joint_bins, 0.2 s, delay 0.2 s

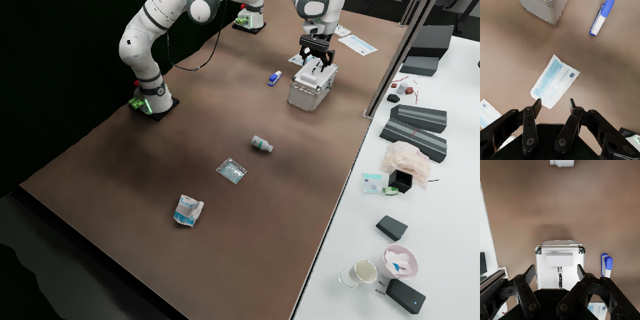R joints 35 49 -6 -54 4 103 126, 651 -114 230, -1 0 -100, -100 9 1, 87. L joints 2 0 -25 -130 1 130 45, 482 334 219, 0 0 -100, -93 -37 0, 62. Camera 860 -1137 868, -29 50 -81, 86 51 1

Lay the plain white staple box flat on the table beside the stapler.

128 128 128 128 128 128 128 255 128 128 128 128 128 128 128 182
